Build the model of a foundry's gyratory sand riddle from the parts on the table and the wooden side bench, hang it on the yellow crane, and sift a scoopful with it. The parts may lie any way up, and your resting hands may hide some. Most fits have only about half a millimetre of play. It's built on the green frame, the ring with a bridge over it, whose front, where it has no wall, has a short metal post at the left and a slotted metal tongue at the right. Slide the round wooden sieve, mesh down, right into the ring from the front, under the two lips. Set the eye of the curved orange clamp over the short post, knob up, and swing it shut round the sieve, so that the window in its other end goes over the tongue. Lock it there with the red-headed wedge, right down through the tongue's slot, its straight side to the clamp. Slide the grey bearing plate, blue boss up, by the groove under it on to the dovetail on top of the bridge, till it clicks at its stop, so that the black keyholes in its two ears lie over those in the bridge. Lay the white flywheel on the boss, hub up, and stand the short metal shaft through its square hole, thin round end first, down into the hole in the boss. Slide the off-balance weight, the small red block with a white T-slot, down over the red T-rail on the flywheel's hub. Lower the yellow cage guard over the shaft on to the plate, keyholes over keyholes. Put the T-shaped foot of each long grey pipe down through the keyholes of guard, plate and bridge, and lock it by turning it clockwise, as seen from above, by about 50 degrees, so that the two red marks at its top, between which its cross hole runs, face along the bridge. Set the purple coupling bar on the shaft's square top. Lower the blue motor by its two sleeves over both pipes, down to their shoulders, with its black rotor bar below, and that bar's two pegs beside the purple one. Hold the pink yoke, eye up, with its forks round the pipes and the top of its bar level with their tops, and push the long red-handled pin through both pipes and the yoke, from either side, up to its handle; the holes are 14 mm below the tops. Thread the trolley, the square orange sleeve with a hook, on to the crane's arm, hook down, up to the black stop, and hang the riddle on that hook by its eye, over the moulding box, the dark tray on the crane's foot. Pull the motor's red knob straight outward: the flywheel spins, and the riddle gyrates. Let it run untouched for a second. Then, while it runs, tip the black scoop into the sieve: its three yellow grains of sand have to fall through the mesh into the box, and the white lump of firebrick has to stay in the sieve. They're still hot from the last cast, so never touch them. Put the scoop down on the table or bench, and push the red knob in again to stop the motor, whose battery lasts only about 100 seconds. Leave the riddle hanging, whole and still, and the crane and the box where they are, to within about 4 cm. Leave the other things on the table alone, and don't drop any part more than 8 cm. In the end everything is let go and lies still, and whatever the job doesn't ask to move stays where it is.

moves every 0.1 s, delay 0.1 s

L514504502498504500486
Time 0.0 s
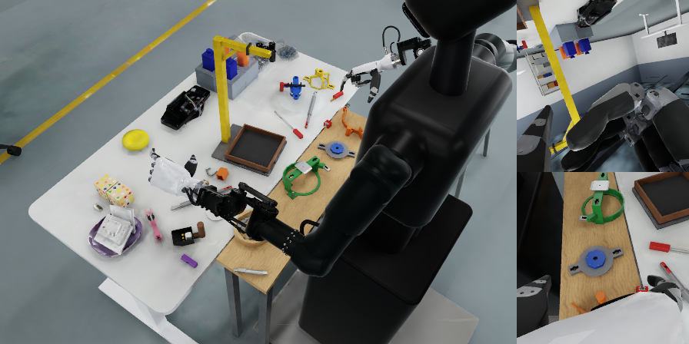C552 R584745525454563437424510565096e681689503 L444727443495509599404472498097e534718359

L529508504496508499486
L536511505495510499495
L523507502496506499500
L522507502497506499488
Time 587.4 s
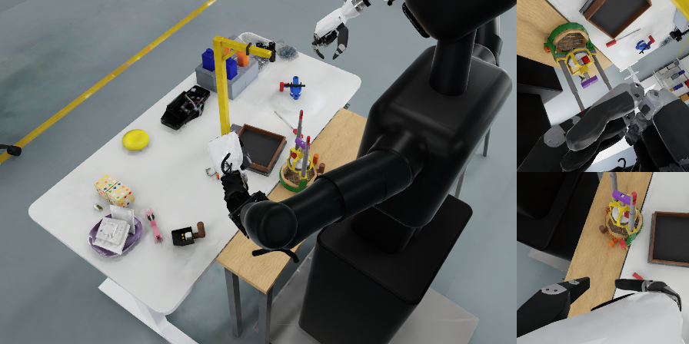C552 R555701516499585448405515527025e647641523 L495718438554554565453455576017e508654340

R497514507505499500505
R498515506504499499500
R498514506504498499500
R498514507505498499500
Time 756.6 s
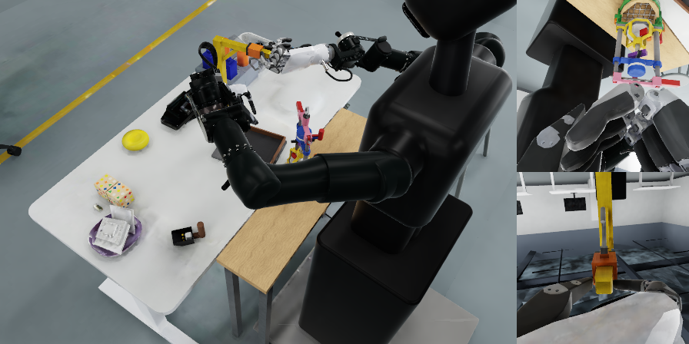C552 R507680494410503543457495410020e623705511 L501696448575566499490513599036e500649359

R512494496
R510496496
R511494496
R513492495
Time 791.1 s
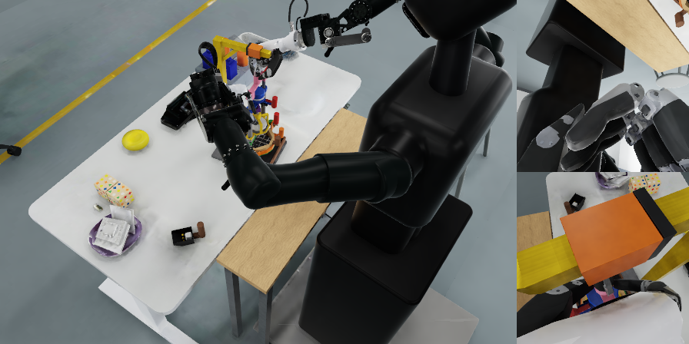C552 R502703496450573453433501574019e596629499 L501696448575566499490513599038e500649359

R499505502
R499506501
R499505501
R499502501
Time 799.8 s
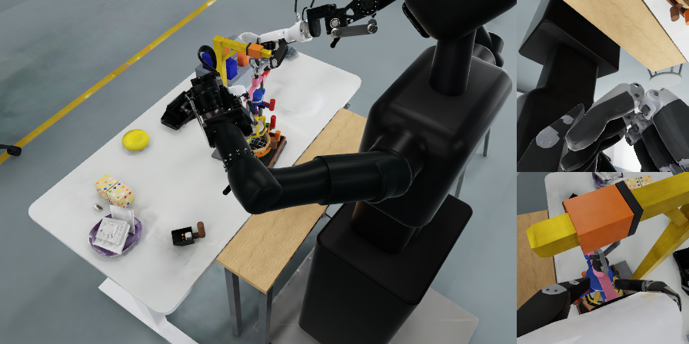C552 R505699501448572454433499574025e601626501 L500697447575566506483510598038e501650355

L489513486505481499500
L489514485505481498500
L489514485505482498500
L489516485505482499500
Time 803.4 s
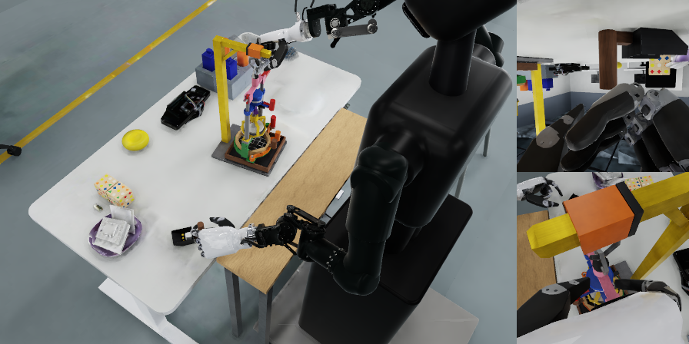C552 R505699501448572454433499574025e601626501 L465766411450522584414498449038e558721351

L498507498502496499500
L498505499501497500500e511505514
L499502499e511504511
L501502499
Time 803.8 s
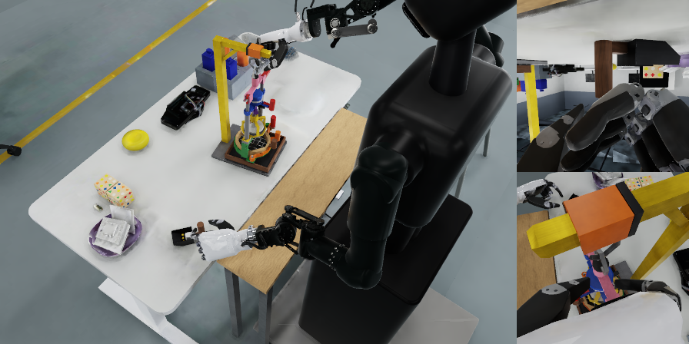C552 R505699501448572454433499574025e601626501 L464768411446521582416499445038e560722355

hold
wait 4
L497504503
L495507506
L494508507
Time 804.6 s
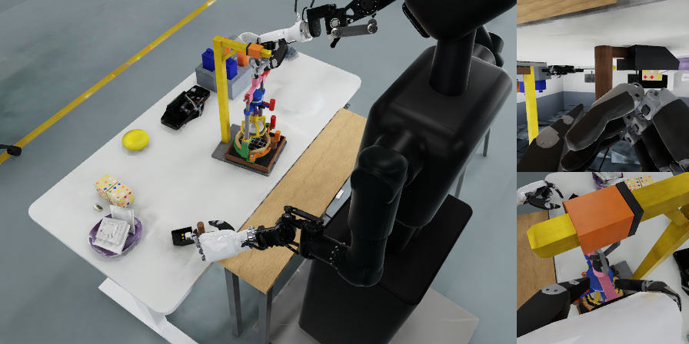C552 R505699501448572454433499574025e601626501 L464770411446521581417499445038e560723357

L494508507500499500500
L494509507e498504517
L494508508e498503517
L497505504501499500464
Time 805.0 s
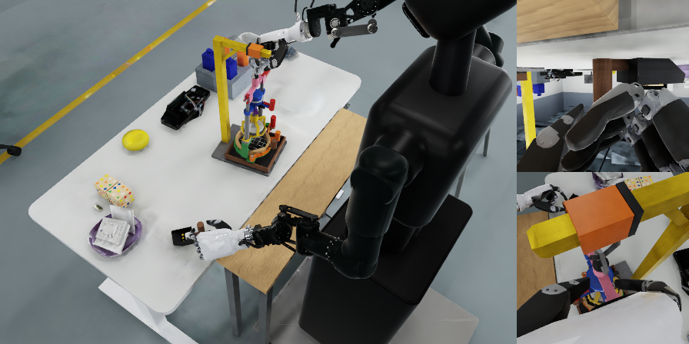C552 R505699501448572454433499574025e601626501 L462774414446522581417499444038e559724361

L498501502501499500464
L499499500500500500486
L499499500500500500485
L499500500500500500485
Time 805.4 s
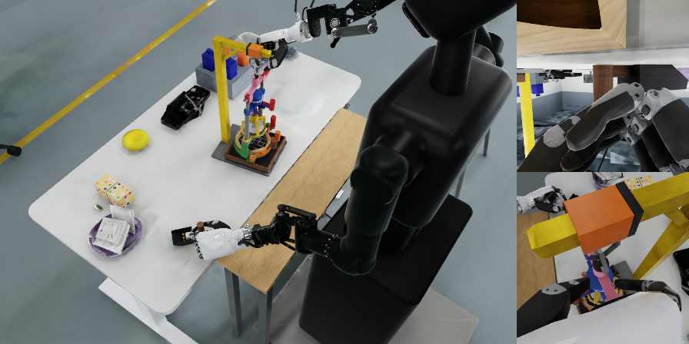C552 R505699501448572454433499574025e601626501 L461775415445521581417499444019e559724363

L499490500
L499480500
L499474500
L500474500
L500484500
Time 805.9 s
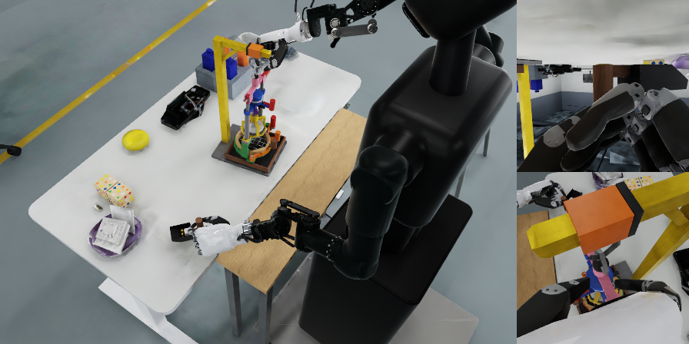C552 R505699501448572454433499574025e601626501 L461767415445521581417500444019e559724361

L500494501
hold
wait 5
L512497507500506499490
L525493515500512498490
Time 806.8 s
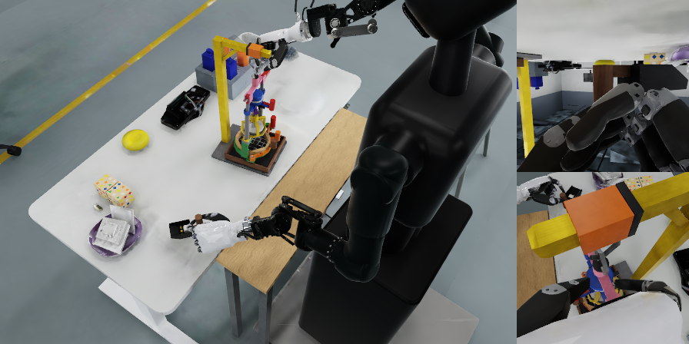C552 R505699501448572454433499574025e601626501 L462764415447521582416500445019e560723359

L525494514500511497490
L525494514500511497490
L528492517500513497490
L525492514500511498490
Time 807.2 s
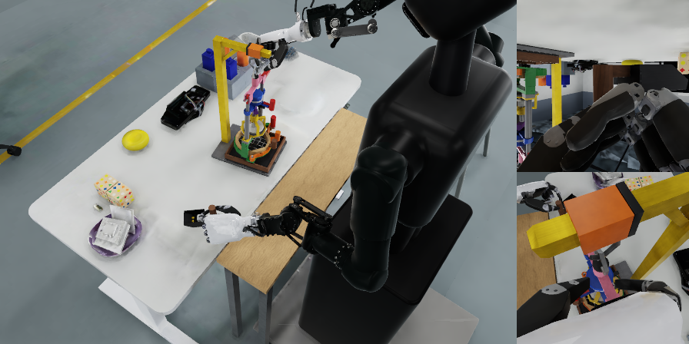C552 R505699501448572454433499574025e601626501 L472762422462523590408503461019e563721353

L524492514499511498490
L527492516499513497490
L524492514500511498490
L524493514500511498490
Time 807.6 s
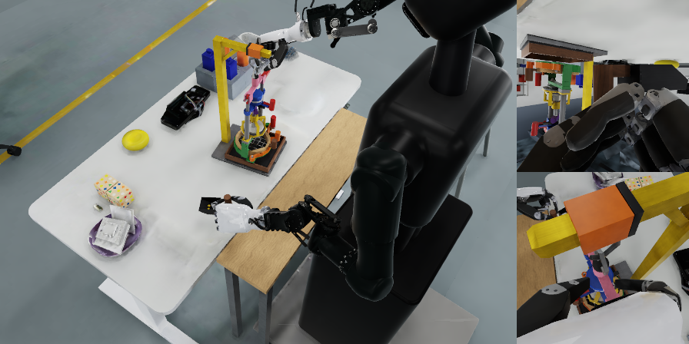C552 R505699501448572454433499574025e601626501 L483758428479525595403506477019e563719347

L528492517500513497490e492493486
L524492515500511498490e492494488
L524492515499512498490
L528492516499513497490
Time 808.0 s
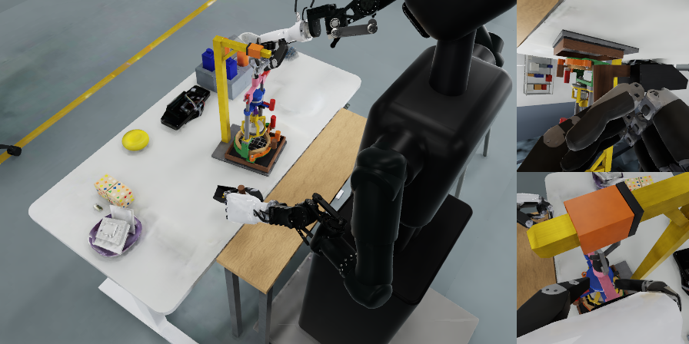C552 R505699501448572454433499574025e601626501 L493755435496526597401509494019e562717342

L524492514500511498490
L524492515500511498490
L527491517500513497490
L523491516500512498490
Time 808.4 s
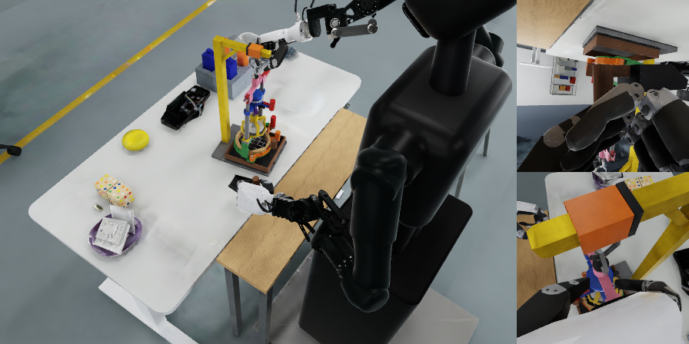C552 R505699501448572454433499574025e601626501 L504752441514526595401513511019e559716340

L523491516500511498490e500503504
L525491516500512498490e501504506
L522490515501510498490
L512494509501506499490
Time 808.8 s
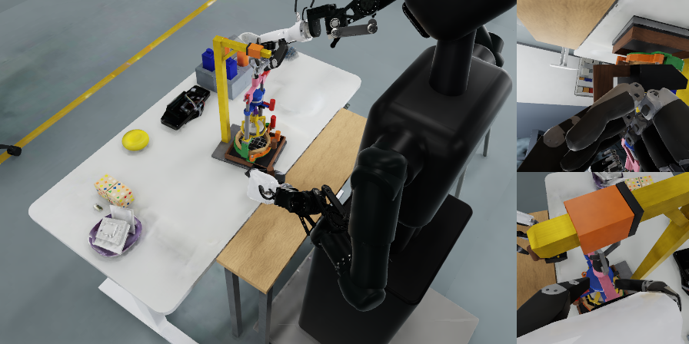C552 R505699501448572454433499574025e601626501 L514749447531526591405517528019e558716341

L510495508500505499490
L511495509500506499490
L511495509501505499490
L509496507500504499490e503503506
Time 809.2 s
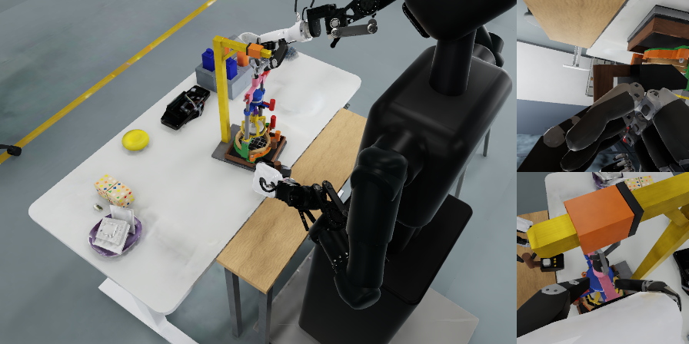C552 R505699501448572454433499574025e601626501 L519747450539526588408518535019e556717343

L508496505500504499490e504504506
L505495505501503499490
L505496505
L505496506501502500490
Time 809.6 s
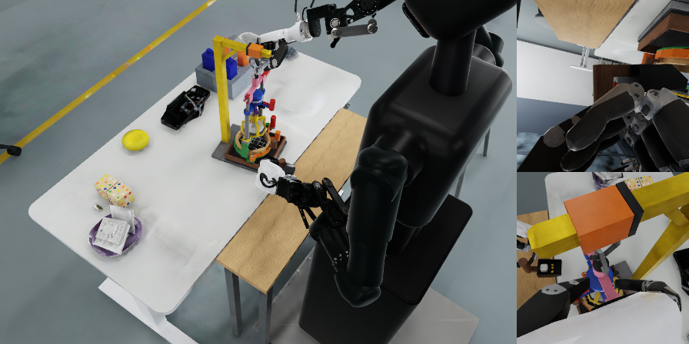C552 R505699501448572454433499574025e601626501 L522747452544526586410520540019e557718344

L506497506501503499490
L504498504
L501499502
hold
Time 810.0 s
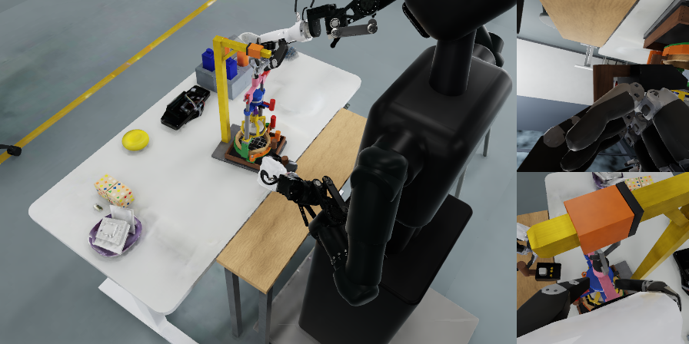C552 R505699501448572454433499574025e601626501 L524746453546525585412520542019e556718345

hold
hold
hold
hold
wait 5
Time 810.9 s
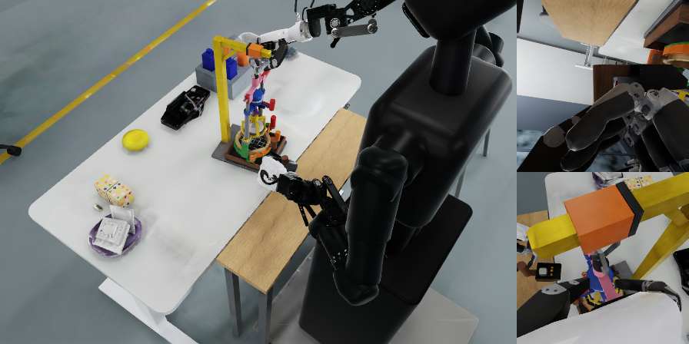C552 R505699501448572454433499574026e601626501 L524746453546524585412520542019e556718345

hold
hold
hold
hold
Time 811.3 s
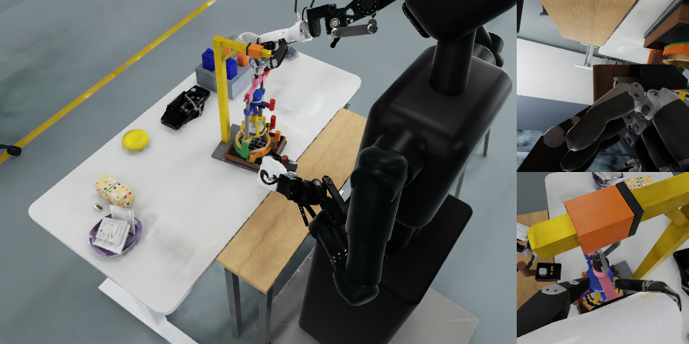C552 R505699501448572454433499574026e601626501 L524746453546524585412520542019e556718345

hold
hold
hold
hold
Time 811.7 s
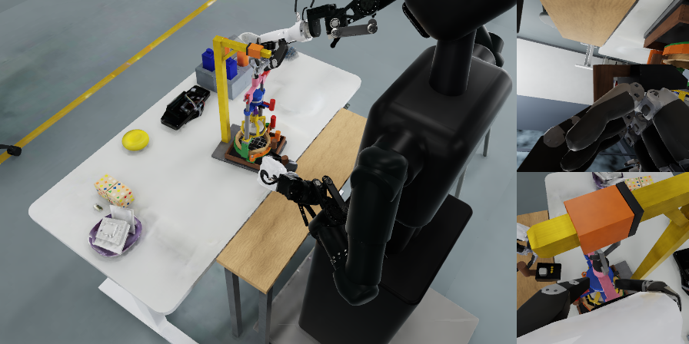C552 R505699501448572454433499574026e601626501 L524746453546524585412520542019e555718345

hold
Le486495494
Le473491490
L499502498e467487489
Le465485491
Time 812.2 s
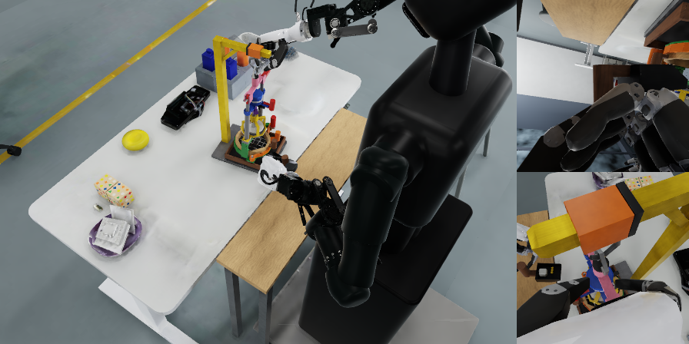C552 R505699501448572454433499574026e601626501 L524745454546524585412520543019e550716343

L499502498e462483493
L499502498e459480494
L498502497e457477496
L497503496e456475499
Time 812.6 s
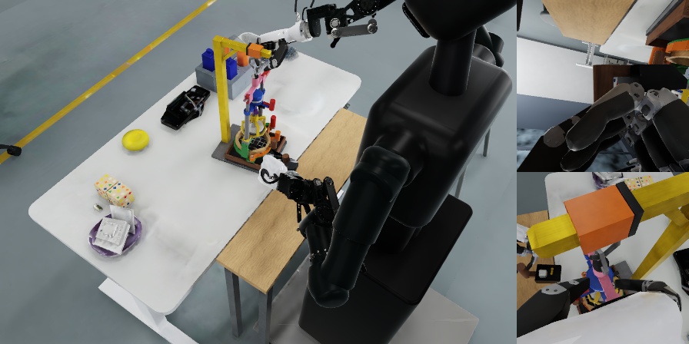C552 R505699501448572454433499574026e601626501 L525745454547523585412519543019e539711341

L497503496e457473502
L496503496e458472505
L495503495e459471508
L494503494e460469511
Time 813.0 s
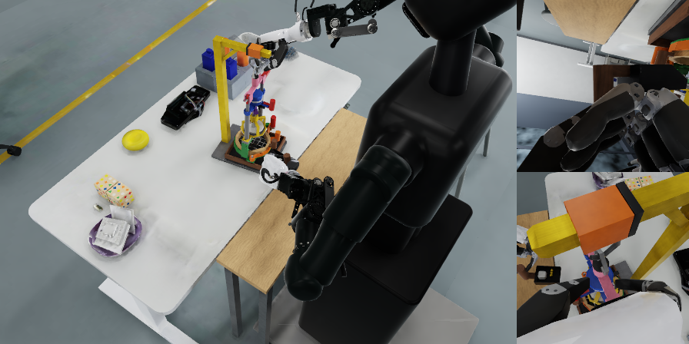C552 R505699501448572454433499574026e601626501 L526745455548523585412520544019e526705342

L494503494e468474510
L493503495
L494503495
L495503495
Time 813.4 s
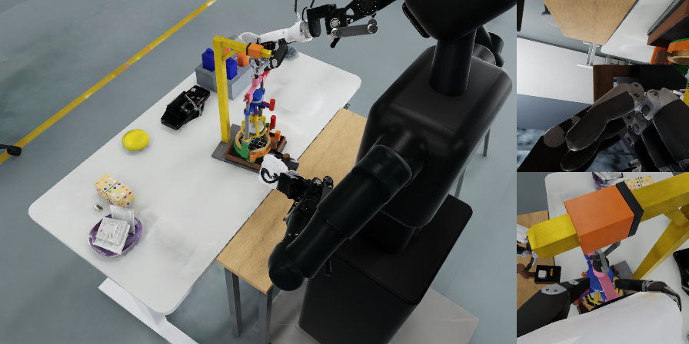C552 R505699501448572454433499574026e601626501 L525745454548524585412520544019e518699344

L497502497
L499502498
hold
hold
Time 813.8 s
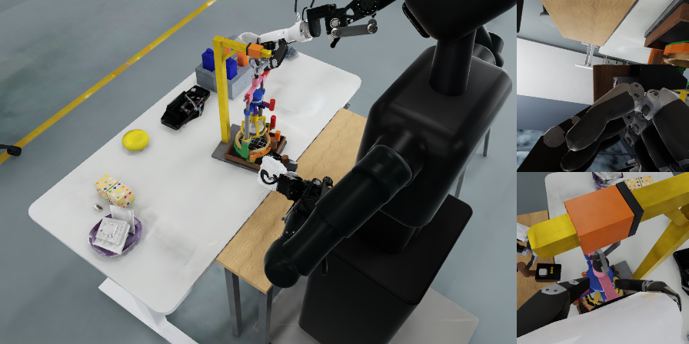C552 R505699501448572454433499574026e601626501 L524745453547524585412520543019e517697345

hold
hold
hold
R505501504499500501500
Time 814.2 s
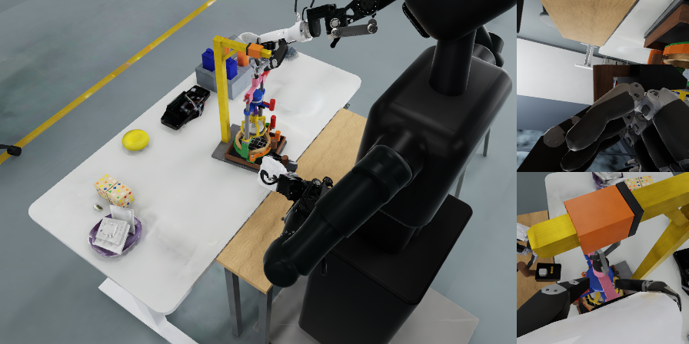C552 R505699501448572454433499574026e602626502 L524746453546524585412520542019e516697345

R510501507497501503500
R513502510497502504500
R514504510497502503500
R514504510496501503500
